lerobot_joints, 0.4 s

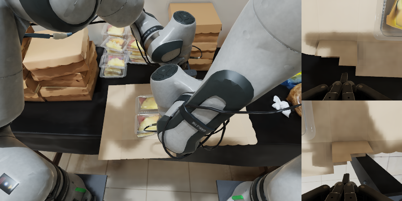R joints 30 -2 23 -164 -2 147 51, 174 -90 62, -13 -23 -96, 6 -97 22, 0. L joints -27 32 -10 -115 25 152 116, 507 -68 60, 16 1 -99, -10 99 -1, 0. Camera -101 -5 724, 59 5 -81, 5 -100 -3
{"right_j1.pos": 29.7, "right_j2.pos": -1.7, "right_j3.pos": 23.3, "right_j4.pos": -163.9, "right_j5.pos": -2.1, "right_j6.pos": 147.1, "right_j7.pos": 51.2, "right_grip.pos": 0, "left_j1.pos": -27.3, "left_j2.pos": 32.0, "left_j3.pos": -10.1, "left_j4.pos": -115.2, "left_j5.pos": 25.0, "left_j6.pos": 152.1, "left_j7.pos": 116.2, "left_grip.pos": 0}

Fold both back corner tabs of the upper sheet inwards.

{"right_j1.pos": 28.8, "right_j2.pos": 3.8, "right_j3.pos": 22.2, "right_j4.pos": -164.5, "right_j5.pos": -7.9, "right_j6.pos": 153.3, "right_j7.pos": 54.5, "right_grip.pos": 0, "left_j1.pos": -26.4, "left_j2.pos": 35.7, "left_j3.pos": -10.8, "left_j4.pos": -112.8, "left_j5.pos": 24.9, "left_j6.pos": 152.1, "left_j7.pos": 118.5, "left_grip.pos": 0}
